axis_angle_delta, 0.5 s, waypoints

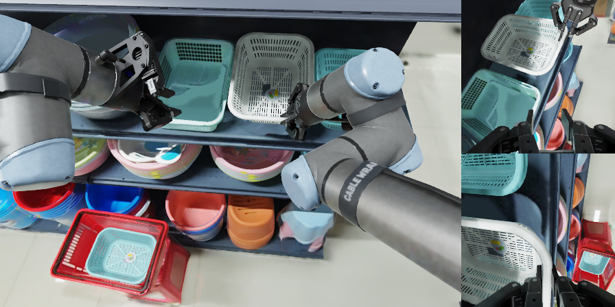R 534 -98 165, 39 32 -87, -92 5 -39, 15. L 460 148 297, 45 -40 -80, -87 -38 -31, 41. Camera 74 -18 744, 52 7 -85, 8 -100 -4

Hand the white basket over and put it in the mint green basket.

right position: -0.5 0.0 2.3; rotation: -0.04 -0.81 -0.59 2.7; gripper: 0.0
left position: 5.8 -13.4 -7.2; rotation: 0.20 -0.18 -0.96 28.5; gripper: 4.2
